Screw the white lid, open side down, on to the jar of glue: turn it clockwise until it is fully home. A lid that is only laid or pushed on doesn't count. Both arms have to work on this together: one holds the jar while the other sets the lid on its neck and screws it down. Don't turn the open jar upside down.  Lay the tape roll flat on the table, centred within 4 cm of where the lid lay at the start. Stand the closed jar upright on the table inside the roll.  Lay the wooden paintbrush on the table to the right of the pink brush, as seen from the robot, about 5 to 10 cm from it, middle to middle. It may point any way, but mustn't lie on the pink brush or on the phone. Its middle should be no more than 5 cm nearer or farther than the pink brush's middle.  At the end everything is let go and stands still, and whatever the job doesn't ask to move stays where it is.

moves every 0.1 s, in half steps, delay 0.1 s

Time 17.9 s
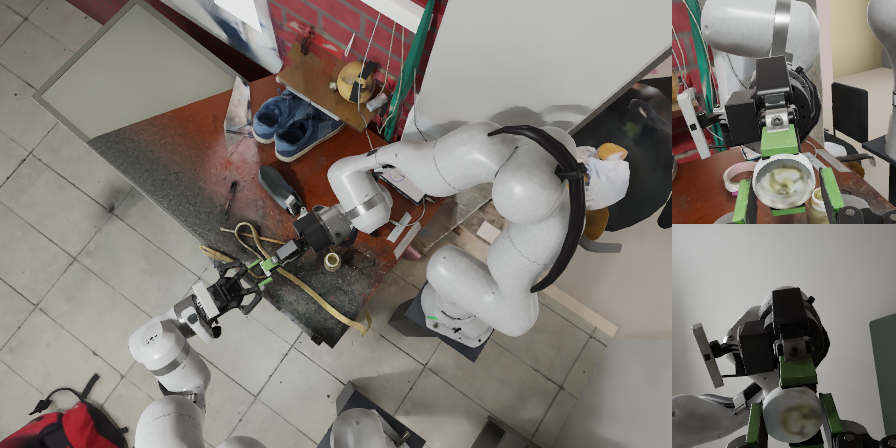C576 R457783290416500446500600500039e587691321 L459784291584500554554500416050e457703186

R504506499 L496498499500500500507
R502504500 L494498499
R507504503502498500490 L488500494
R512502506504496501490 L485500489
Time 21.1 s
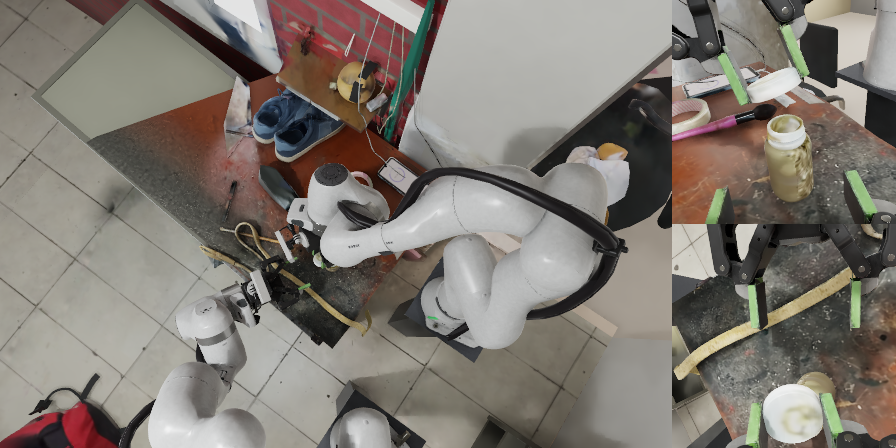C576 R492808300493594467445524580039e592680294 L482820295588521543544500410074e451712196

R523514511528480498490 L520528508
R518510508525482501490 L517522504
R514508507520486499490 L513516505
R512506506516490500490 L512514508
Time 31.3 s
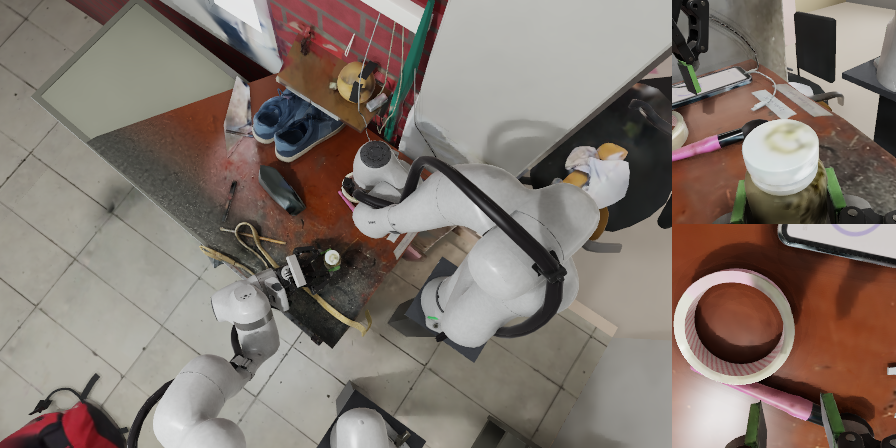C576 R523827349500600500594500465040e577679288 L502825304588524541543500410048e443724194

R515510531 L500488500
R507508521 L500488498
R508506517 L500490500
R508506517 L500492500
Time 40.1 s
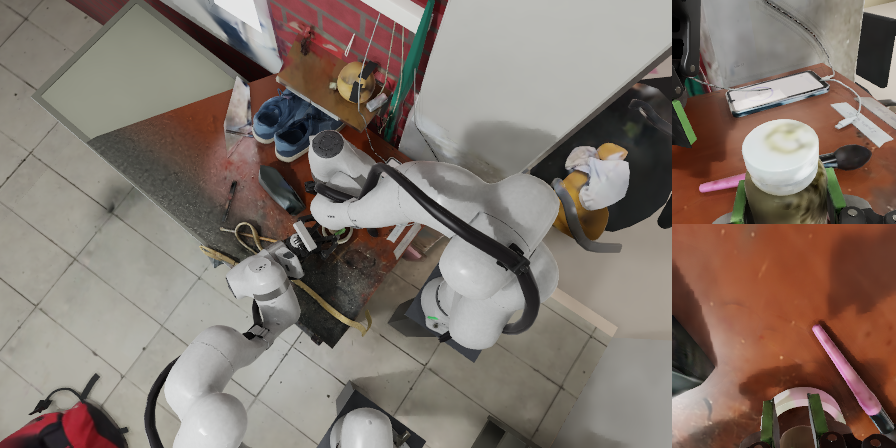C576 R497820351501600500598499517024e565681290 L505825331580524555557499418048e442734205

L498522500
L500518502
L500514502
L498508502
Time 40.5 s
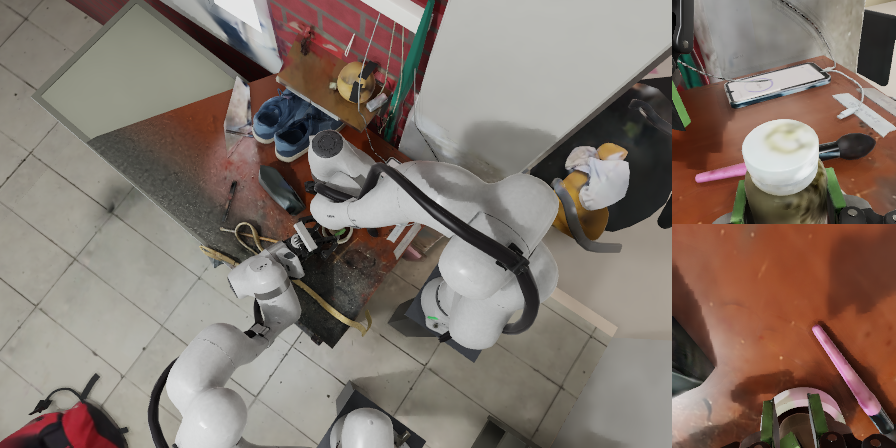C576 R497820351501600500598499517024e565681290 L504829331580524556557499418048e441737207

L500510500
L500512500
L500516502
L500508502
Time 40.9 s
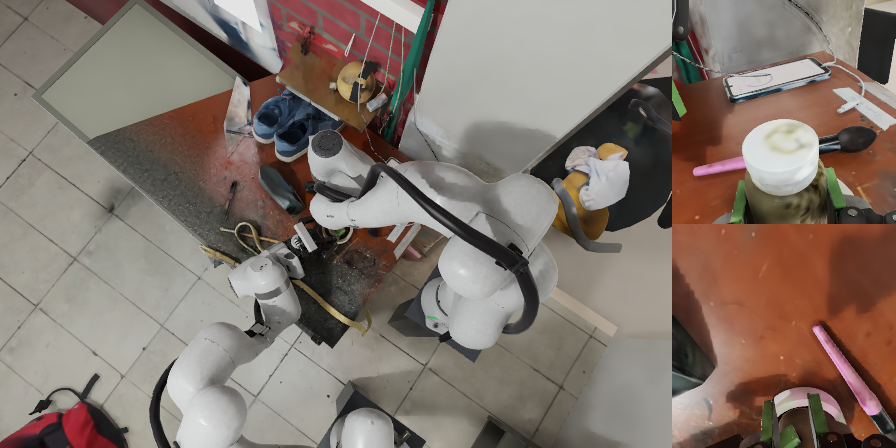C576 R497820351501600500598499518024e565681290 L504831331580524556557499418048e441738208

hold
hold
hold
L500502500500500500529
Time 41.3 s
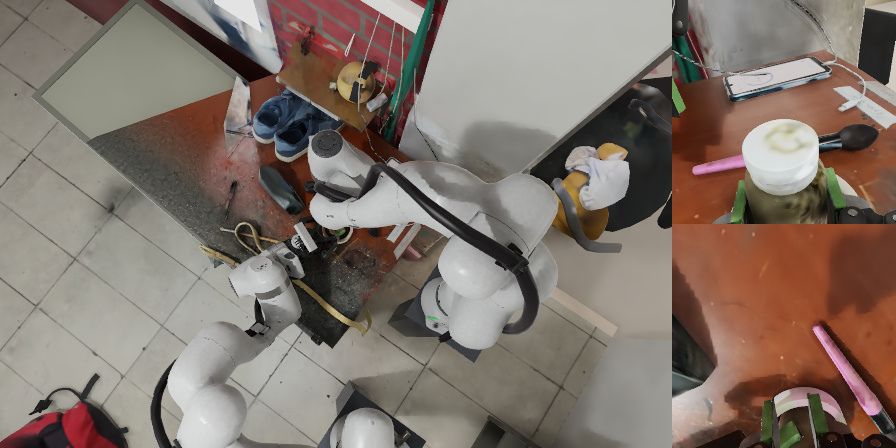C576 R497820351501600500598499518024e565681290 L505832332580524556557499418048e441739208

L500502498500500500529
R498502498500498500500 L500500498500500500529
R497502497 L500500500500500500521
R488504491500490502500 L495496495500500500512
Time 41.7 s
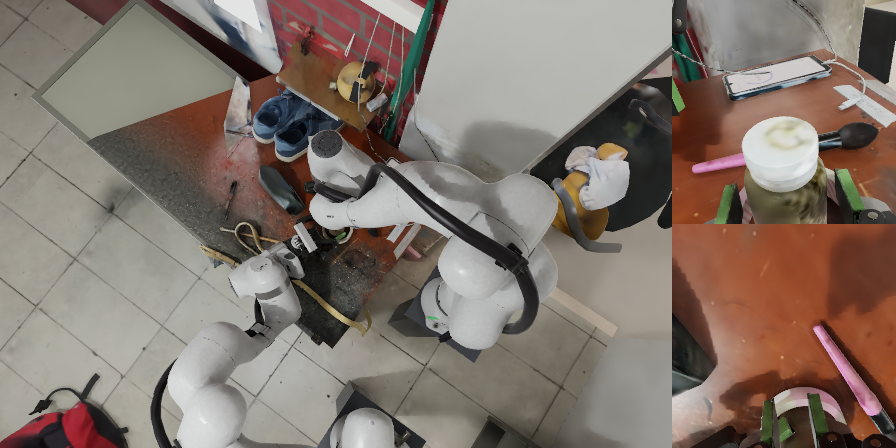C576 R497820351501600500598499518024e564681290 L504832331580524556557499418069e441739208

R478504485500480502500 L488496492
R465506473500472500500 L472490478
R458508469500466500500 L462486468
R454508468500464500500 L462478449
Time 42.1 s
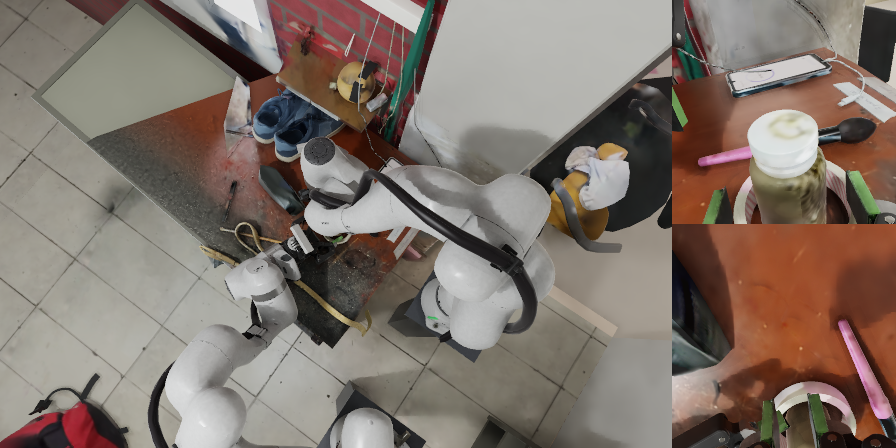C576 R491821346501600500594499535024e562681290 L501831329579525556558500418077e441737205

R456510469498464502500 L470474439
R474506483500480502500 L486482458
R476506483500482500500 L497480458
R470504478500472500500 L507478449e501478451
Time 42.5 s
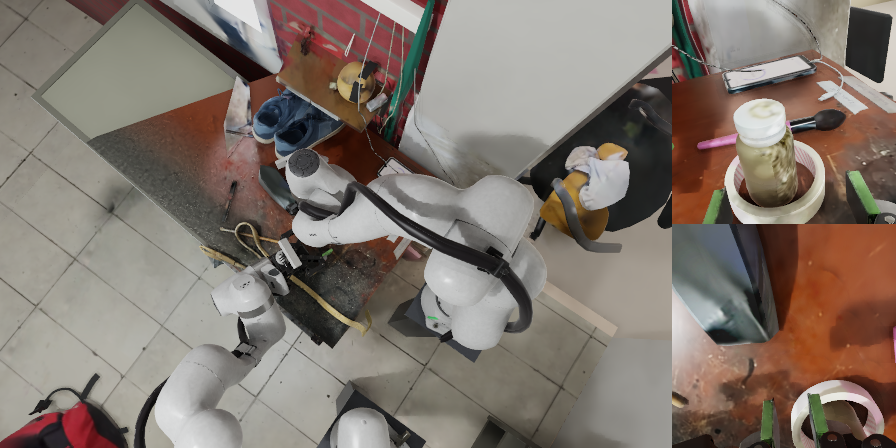C576 R483823341500600500584500554024e557682289 L495827320579524556558499418077e441730196

R468504477500478500500 L504478448e501478449
R471506480500478500500 L498474445
R471506480500472500500 L506476443
R470504478500478502500 L509478451
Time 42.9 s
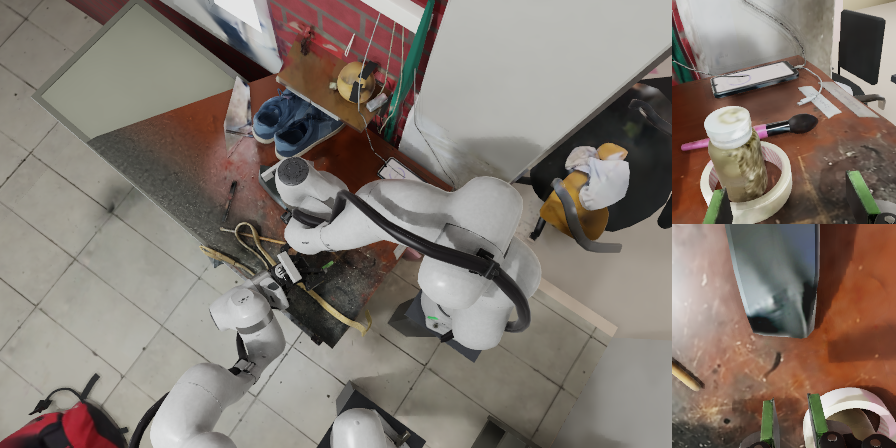C576 R477824336501600500572500569024e554683288 L496823309579524556558499418077e442726187

R470506476500478500500 L504474446
R468506478500470500500 L506474443
R469506480500476500500 L505478450
R469508480500478500500 L503474448
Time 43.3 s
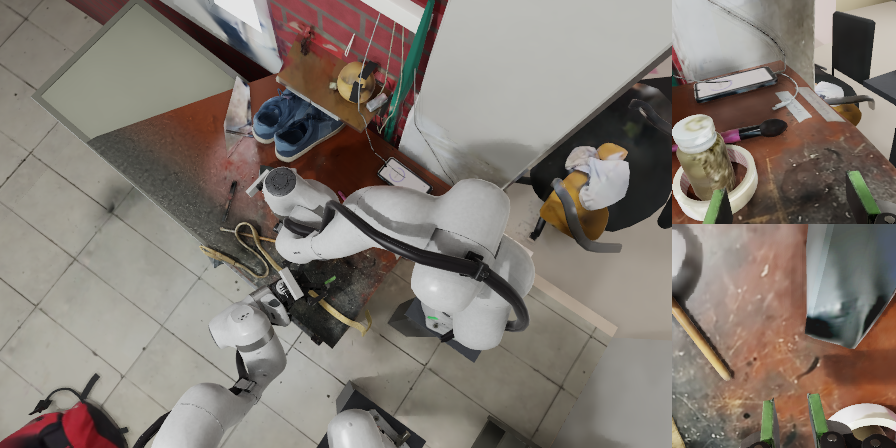C576 R470825330501600500557500582024e550685287 L497819298580524555557499418077e445719179

R468506478500472502500 L506472445e524474443
R470502478500478502500 L507478449e522478446
R470506478500478500500 L504476446
R472506484500474500500 L504476448
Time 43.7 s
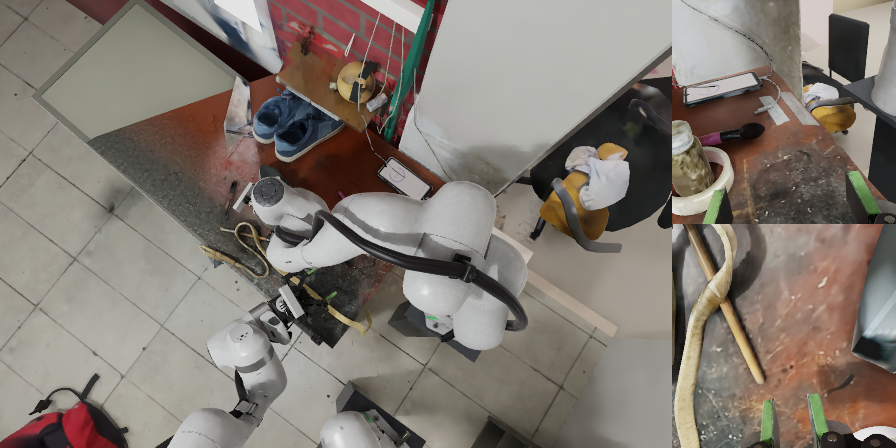C576 R464826325500600500542500591024e546686286 L497814288579524556558500418077e450713169

R471506480500478500500 L507476449
R480512486500486500500 L503480458
R488514492500490500500 L505484468
R488514494500490500500 L504488474e518492469
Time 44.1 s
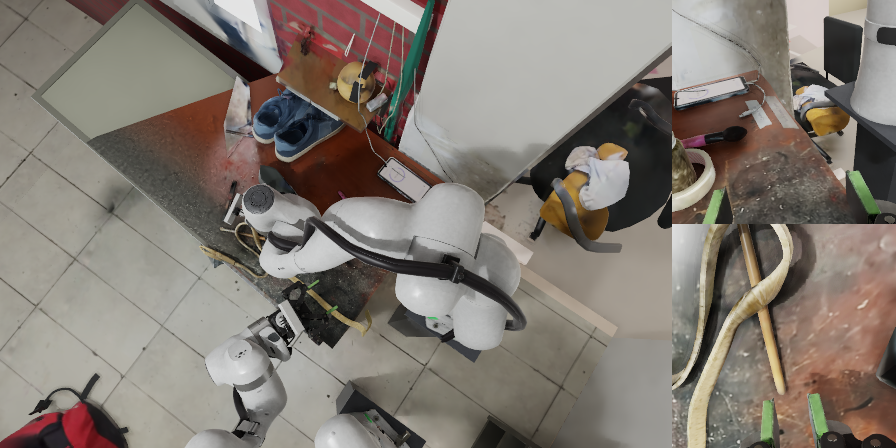C576 R459828322501600500528500596024e543688286 L498810279579524556558499418077e457707162

R488510494500492502500 L503488477e516494472
R491506496500494502500 L502490481
R496504499 L501492487
R498508500 L501494487
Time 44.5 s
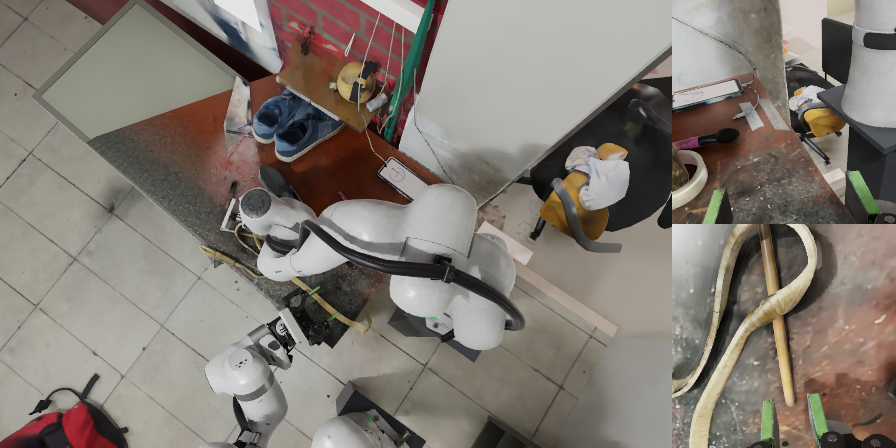C576 R457830320500600500523500597024e540689286 L499808275579524556558500418077e460705157

R496510501500498500500 L501492485
R496514499 L502492483
R496512499 L501492485
R498506502 L503496493
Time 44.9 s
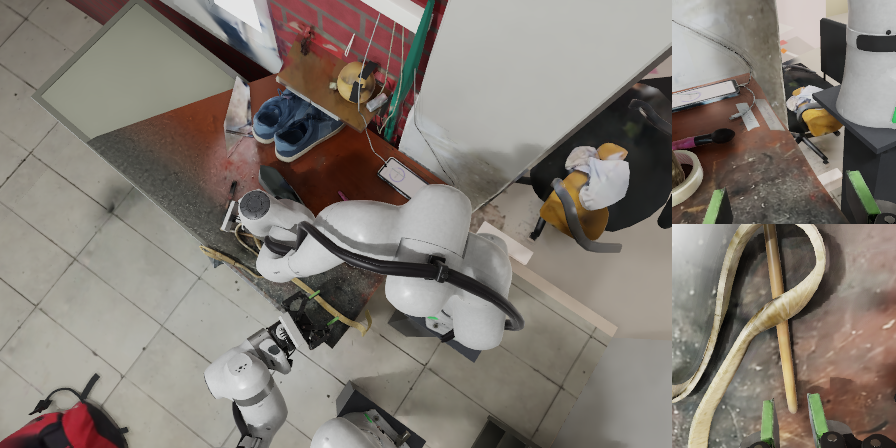C576 R457833320501600499522500598024e539690286 L499807272579524556558500418077e462704156

hold
hold
hold
hold
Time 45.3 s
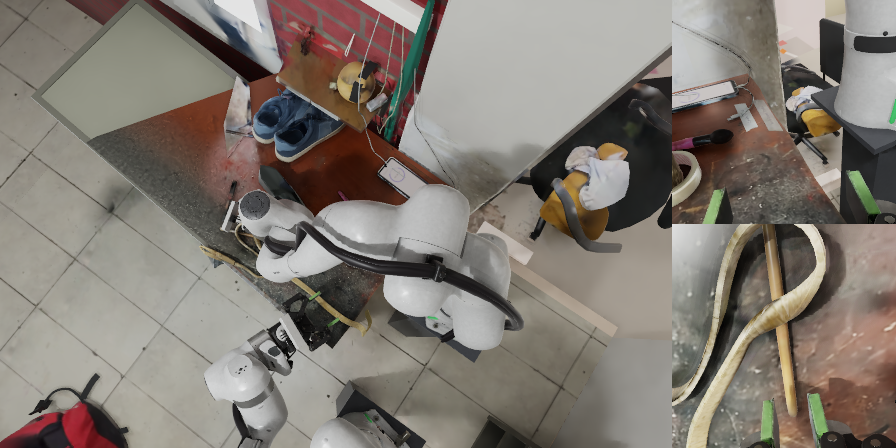C576 R457833320501600500522500598024e538691286 L499807271579524556558500418077e463703155

R498504500
R496510501
R496510501
R496512501
R496510501500498502500
R496510501
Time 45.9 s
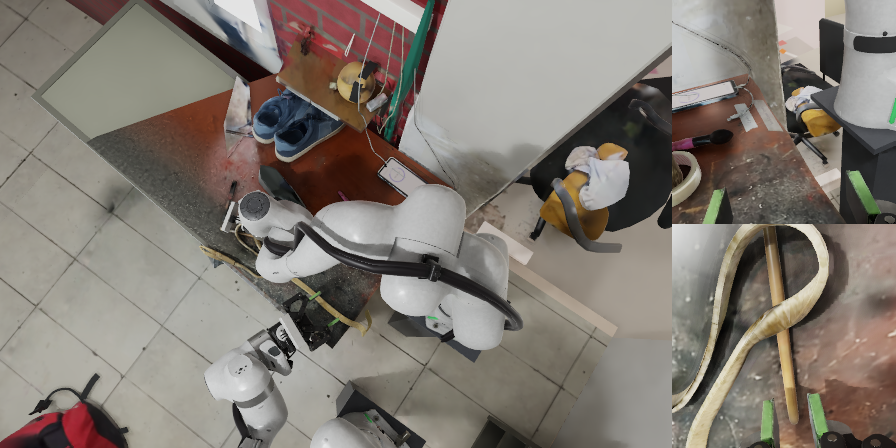C576 R456835320500600500521500598024e537692287 L499807272579524556557500418077e463703155

R496512501
R496512501
R496508501
R497510503
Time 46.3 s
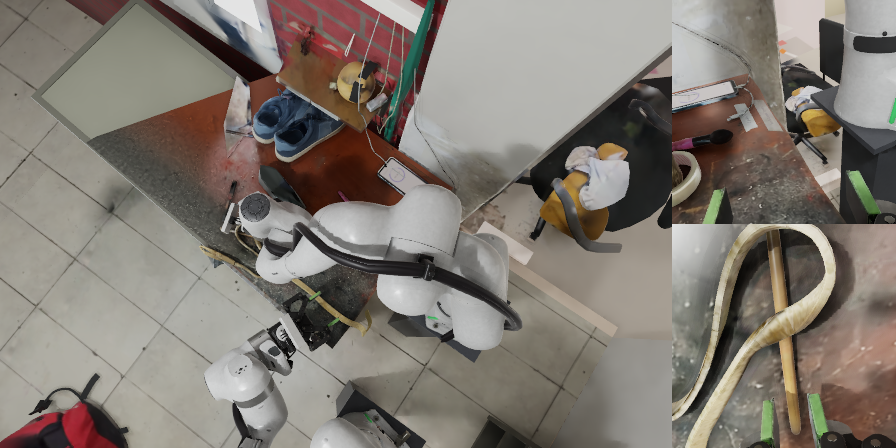C576 R455837320500600500521500598024e535693287 L499807272580524556557500418077e463703155

R496512501
R496512501
R498512500
R498510500
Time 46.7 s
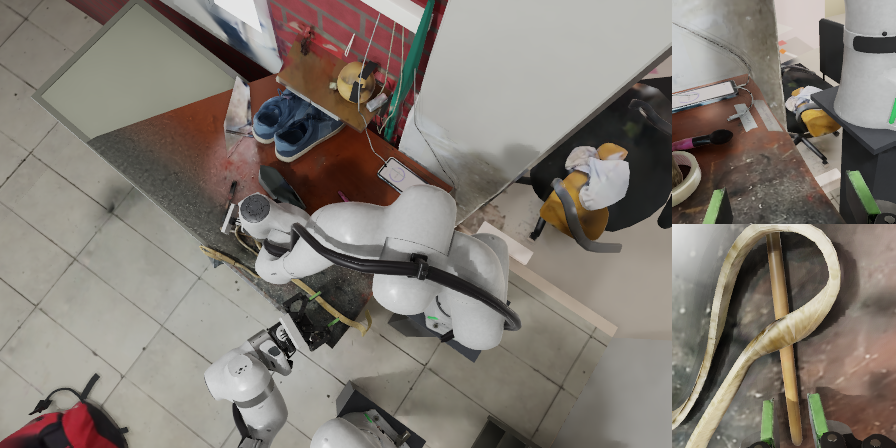C576 R455839320500600500521500598024e534694287 L499807271580524556557500418077e463703155

R498508500
R498510500
R500508502
R500508502
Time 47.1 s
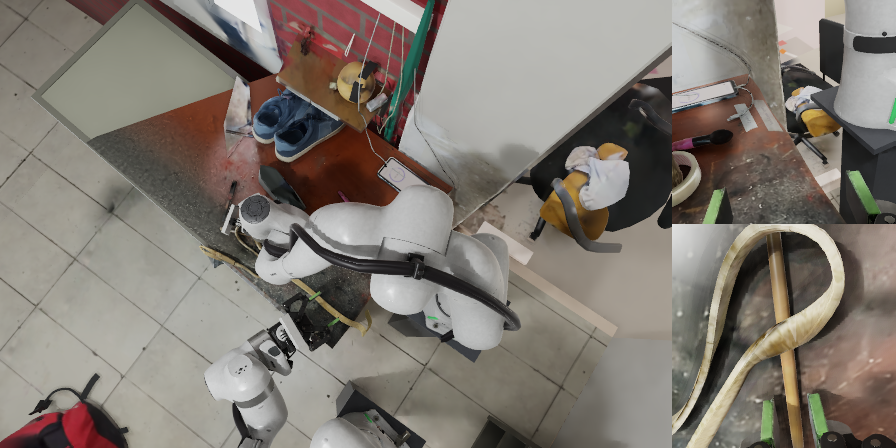C576 R455841320500600500521500598024e533695287 L499807271580524556557500418077e463703155

R498508500
R498506500
R498506500
R500506502
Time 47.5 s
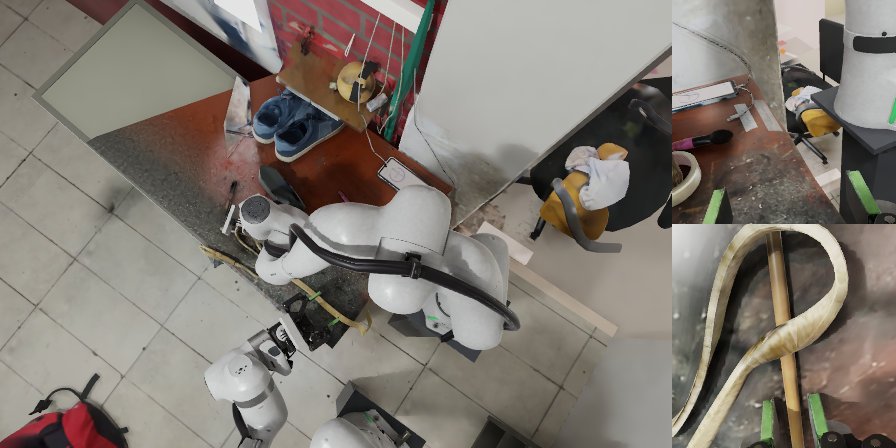C576 R455842320500600500521500598024e532696288 L499807271580524556557500418077e463703155

R500506500
R500508500
R500500500
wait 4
R500498500
R500498500500500500476
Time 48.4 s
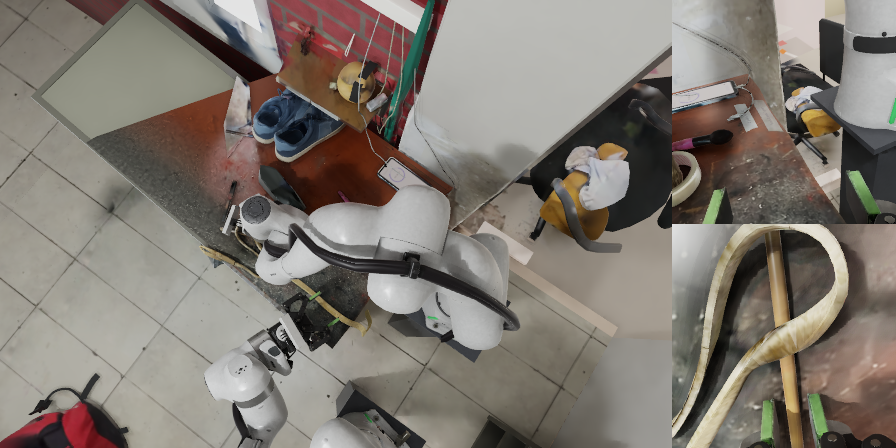C576 R455843320500600500521500598024e532696288 L499807271580524556557500418077e463703155

R500498500500500500476
R500498500500500500480
R502500500500500500490
R502500500500500500493
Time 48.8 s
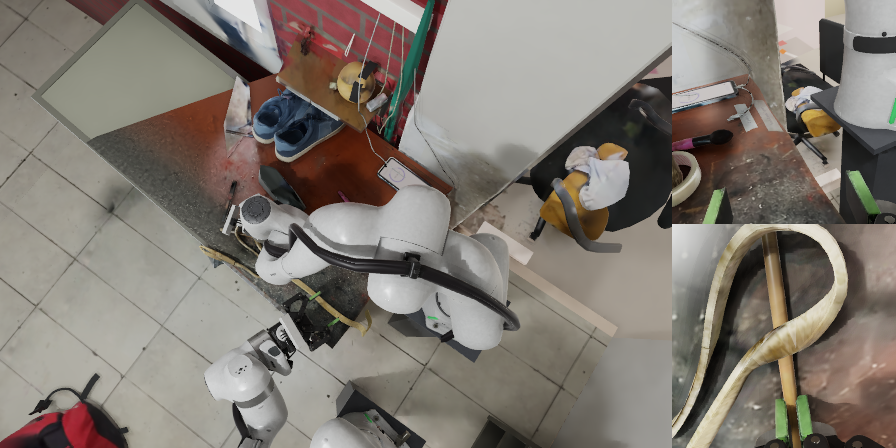C576 R455843320500600500521500598008e532696288 L499807271580524556557500418077e463703155

R502500500500500500493
R500500500500500500493
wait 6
R506498499
R512498497
R527498494
R537498492500502500493
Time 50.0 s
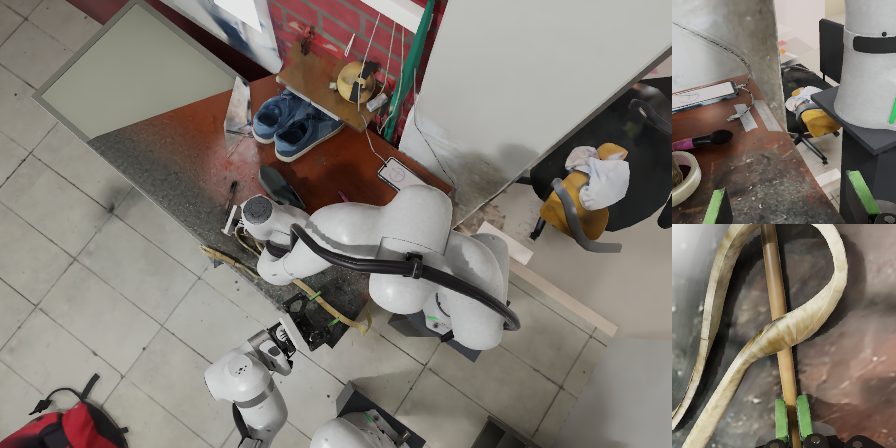C576 R457842320500600500521500598008e533695288 L499807271580524556557500418077e463703155

R548498487500504500493
R552496484500506498493
R557496479500506498493
R559496478500508500493
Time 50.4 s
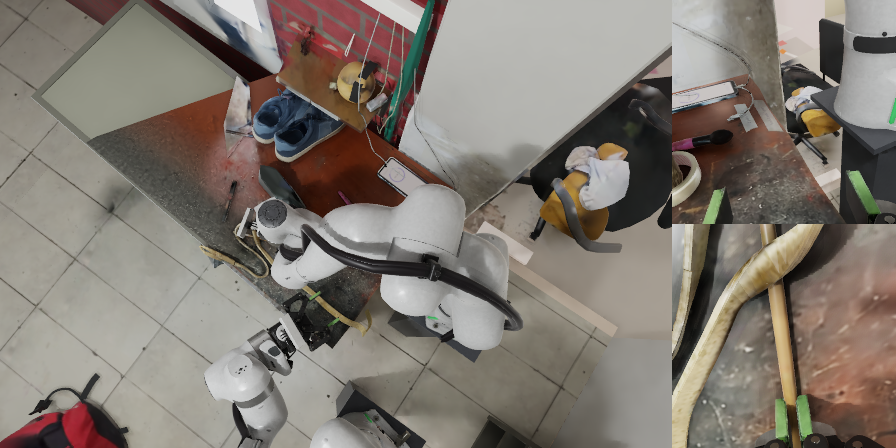C576 R466842317501600499524501597008e538691286 L499807271580524556557500418077e463703155

R562498474502510500493
R561498470502510500493
R556496467500510500493
R554496467500512500493
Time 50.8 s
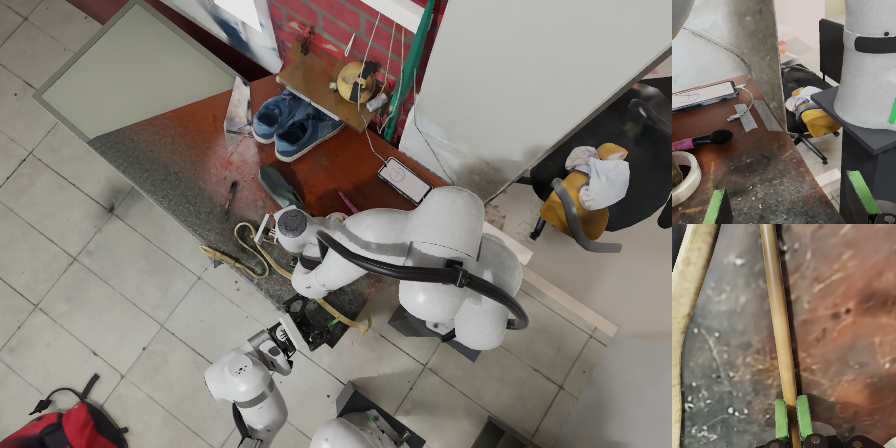C576 R479842311501600499530500595008e545687284 L499807271580524556557500418077e463703155

R550484468500512500493
R542472468502508500493
R530442481502504502493
R521422491
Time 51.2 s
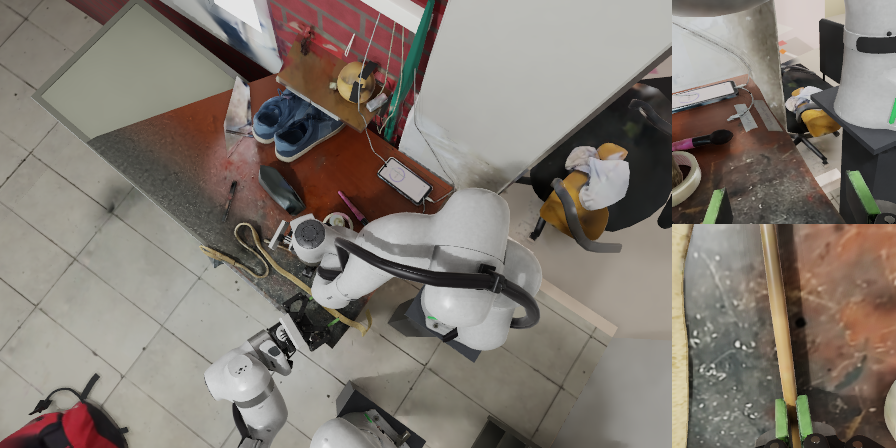C576 R488838305501600499536500593008e555683282 L499807271580524556557500418077e463703155

R510428498500502502493
R506448499
R504484501
R502496502
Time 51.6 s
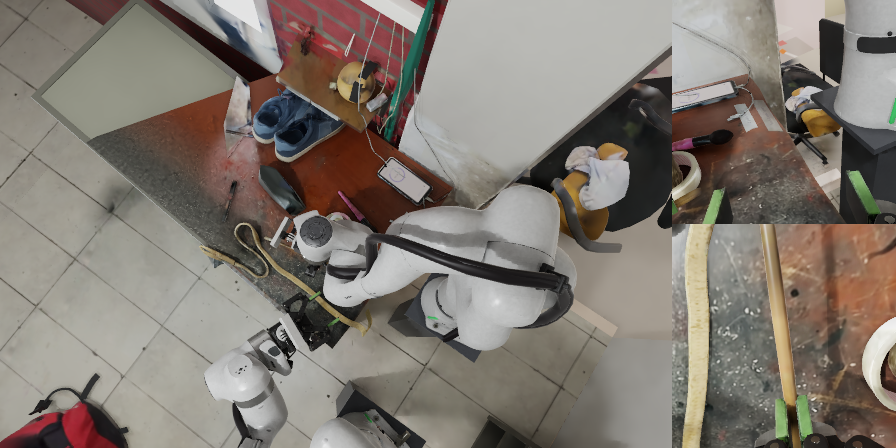C576 R489825304499600499537501593008e571679282 L499807271580524556557500418077e463703155

hold
hold
R510494510
R520488518
R538476530500502500493
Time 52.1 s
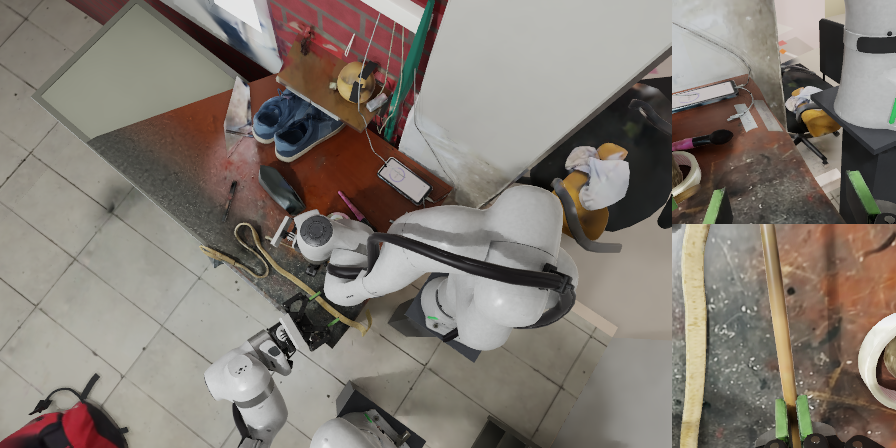C576 R491824305500600500537500593008e573678282 L499807271580524556557500418077e463703155

R548468538
R541472534500502500493
R541478534
R545480537502502498493
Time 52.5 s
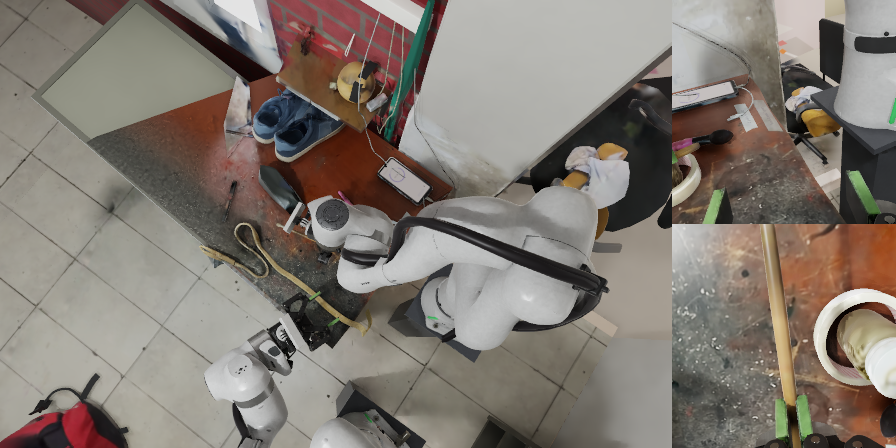C576 R499819312499600500539501592008e585678282 L499807271580524556557500418077e463703155

R556476547
R535482527
R534492525500502500493
R543498535
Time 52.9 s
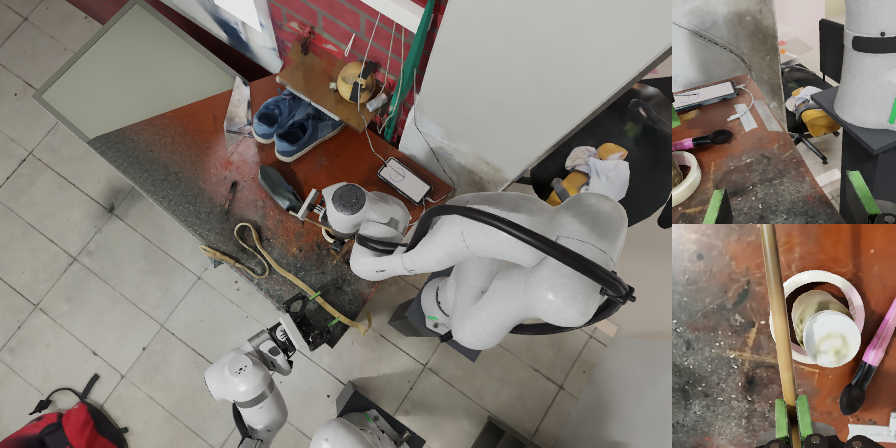C576 R507815319500600500540500592008e595679281 L499807271580524556557500418077e463703155

R559492550
R535492527
R532500523500502500493
R541506536
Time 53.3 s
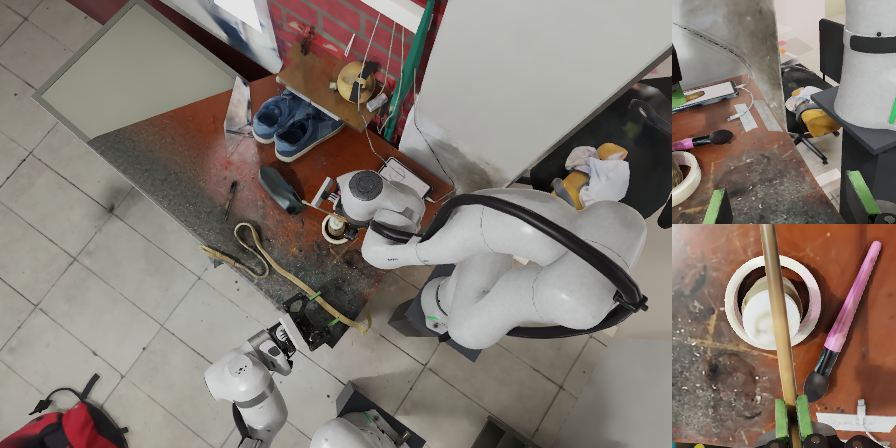C576 R516814326500600500541500591008e600680279 L499807271580524556557500418077e463703155

R559506552
R535502529
R530514522500502500493
R538526530
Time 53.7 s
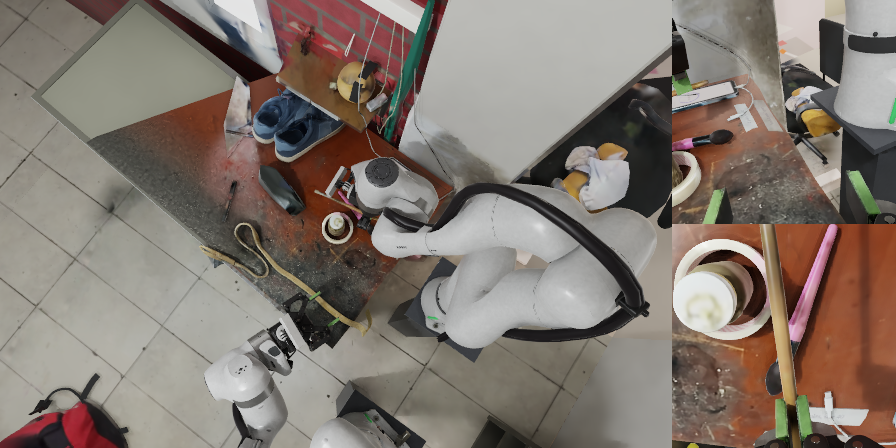C576 R524815333500600500542500591008e602680278 L499807271580524556557500418077e463703155

R550532546500504500493
R544538541
R537544535
R539552534502502500493
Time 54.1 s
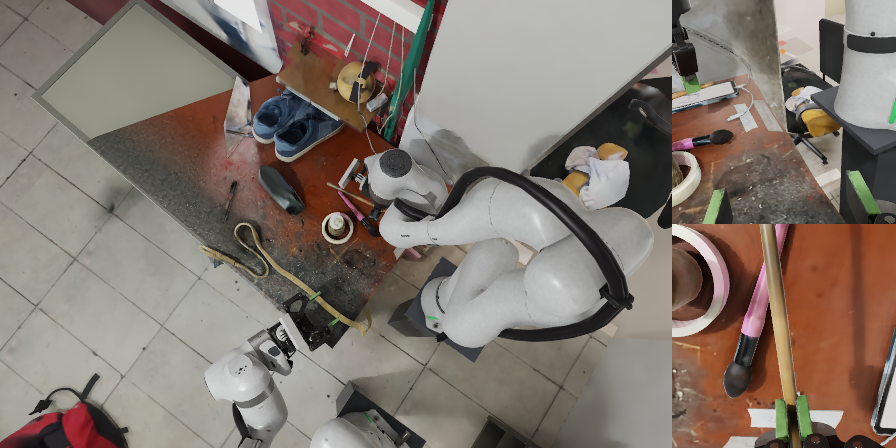C576 R533822341500600500544500590008e598680281 L499807271580524556557500418077e463703155

R524532523
R521532520
R520536518
R526546523500502500493
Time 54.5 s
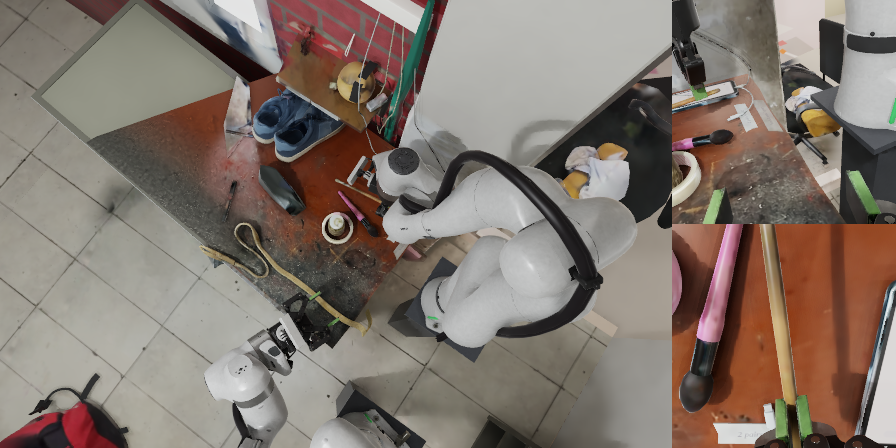C576 R539830346500600500545500589008e590679286 L499807271580524556557500418077e463703155

R514532517
R507524511
R506522507
R505524505
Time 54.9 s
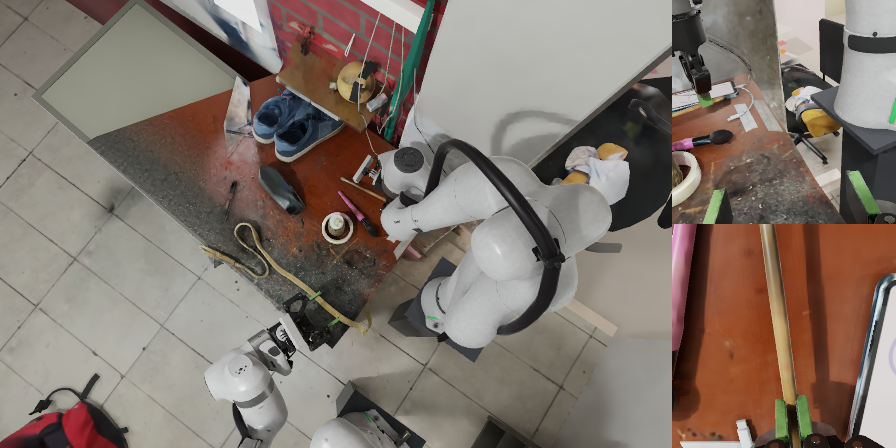C576 R542836349500600500546500589008e580679292 L499807271580524556557500418077e463703155

R503518505
R503514505
R503512505
R501514504
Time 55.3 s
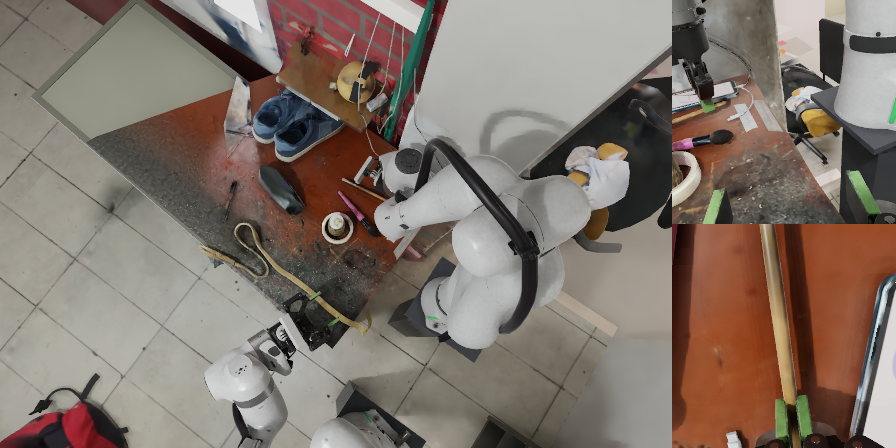C576 R543840349500600500546500589008e573680294 L499807271580524556557500418077e463703155

R498514502
R498512500
R500506500
hold
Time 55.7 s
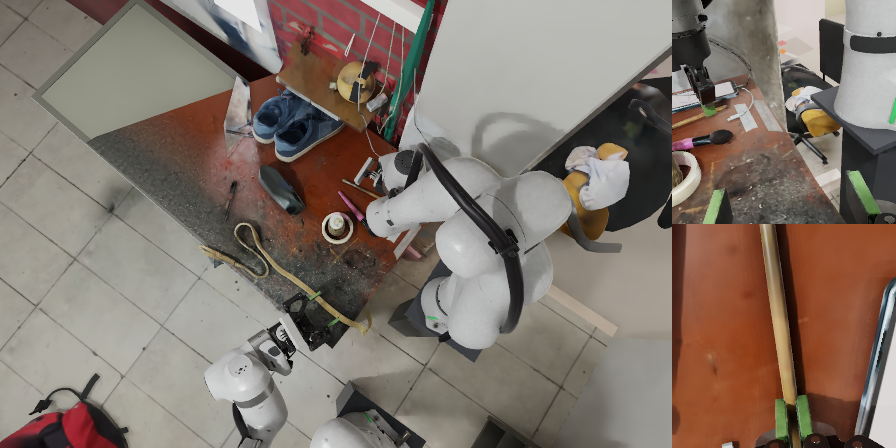C576 R543842350501600500546499589008e567681295 L499807271580524556557500418077e463703155

hold
hold
hold
R500498500500502500517
R500500500500502500517
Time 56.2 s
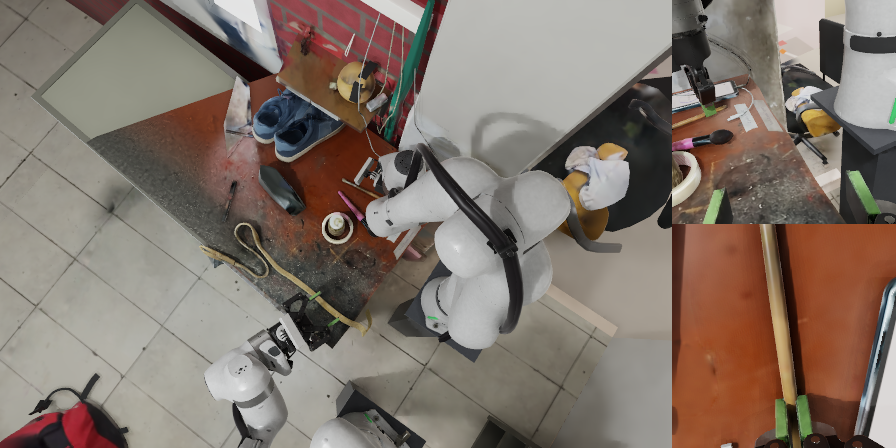C576 R543842350501600501546499589008e567681295 L499807271580524556557500418077e463703155

R500500500500500500516
R498500500500500500507
R498484500
R500470500
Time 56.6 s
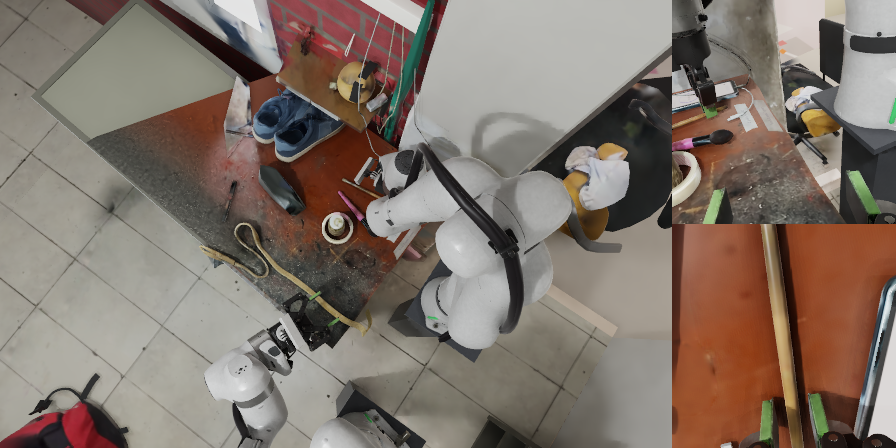C576 R543842350501600501546499589025e570681294 L499807271580524556557500418077e463703155

R494438499498500500523
R490416502498500502523
R477398507500500500540
R468400503500500498533
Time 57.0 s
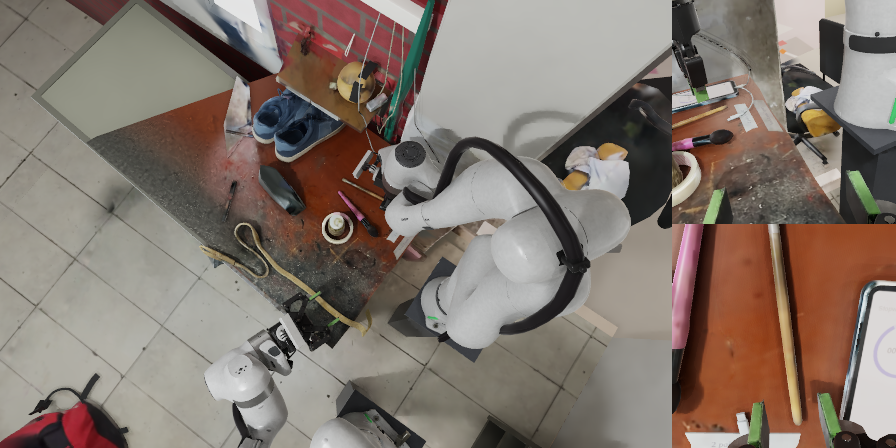C576 R541828350499600500546500589041e590679289 L499807271580524556557500418077e463703155

R470424503499500496524
R481446504500502498515
R492478502500502500506
R498492498
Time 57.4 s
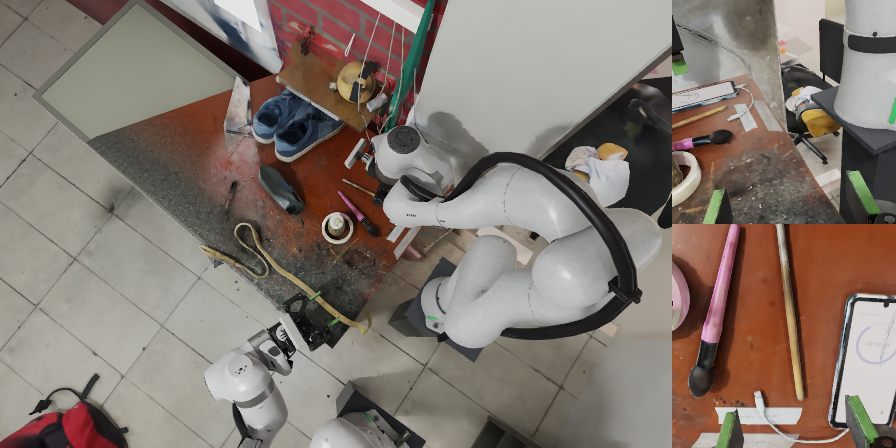C576 R536814351500600500546500589070e604681282 L499807271580524556557500418077e463703155

hold
hold
hold
hold
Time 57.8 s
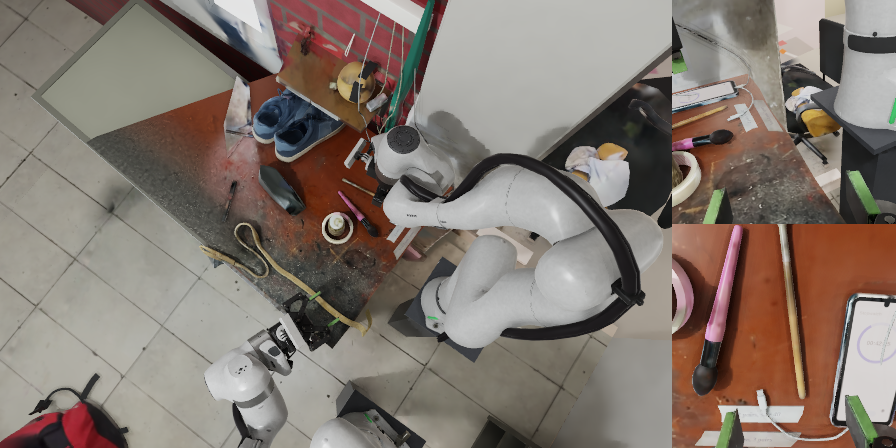C576 R535813351500600500546500589070e604681281 L499807271580524556557500418077e463703155

hold
hold
hold
hold
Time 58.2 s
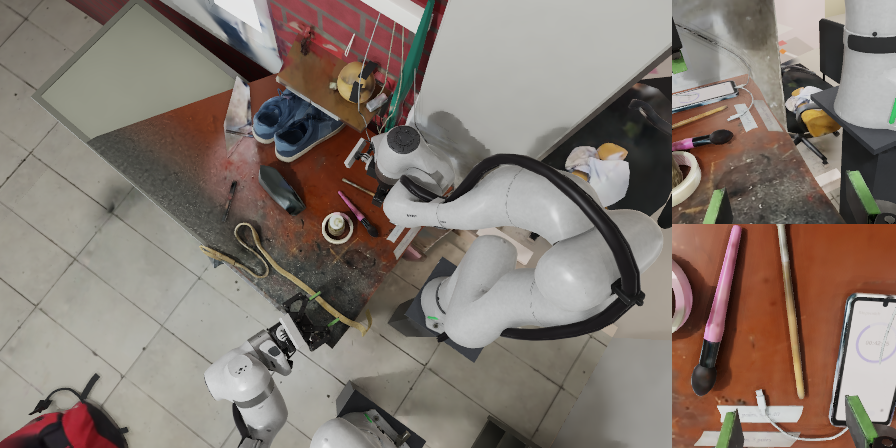C576 R536813351500600500546500589070e604681281 L499807271580524556557500418077e463703155

hold
hold
hold
hold
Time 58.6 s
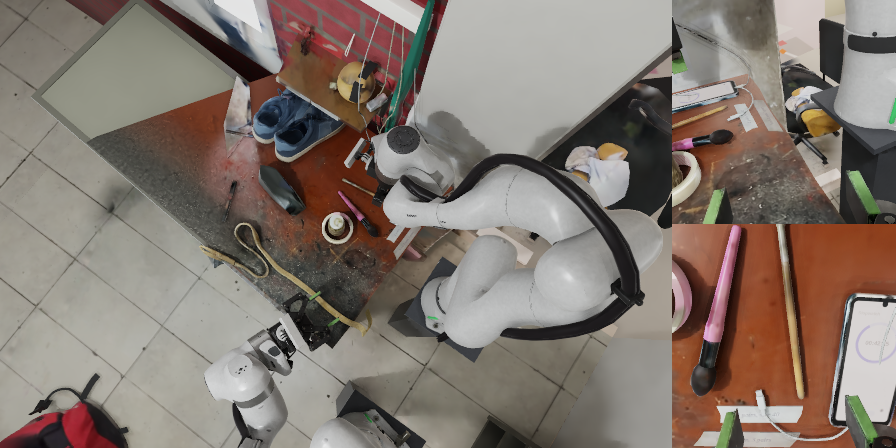C576 R536813351500600500547500589070e604681281 L499807271580524556557500418077e463703155

hold
hold
hold
hold
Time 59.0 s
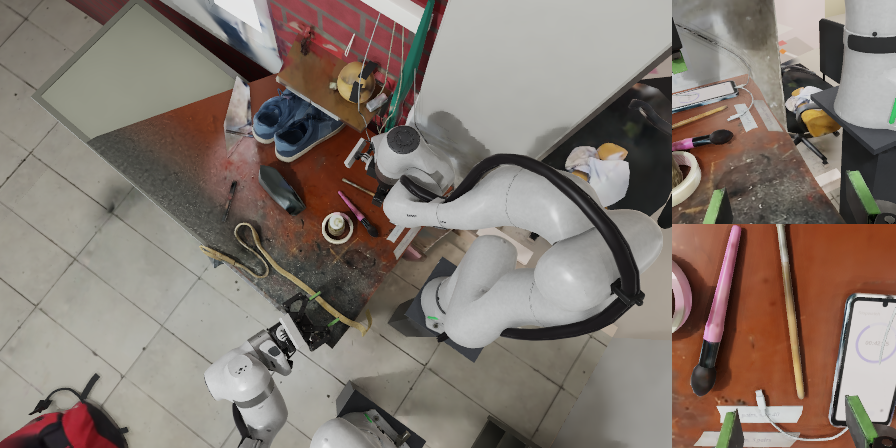C576 R536813351500600500547500589070e604681281 L499807271580524556557500418077e463703155

done
